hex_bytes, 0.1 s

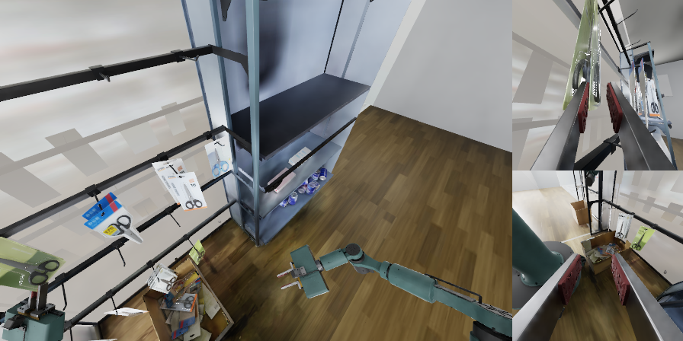R 98 763 140, -85 48 -23, -26 0 97, 30. L -613 581 93, 11 -67 74, 98 -5 -20, 16. Base. Camera 1383, 0 73 68, 100 0 0

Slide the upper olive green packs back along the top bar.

800800800800800800A6C800800800800800800DD4800800800
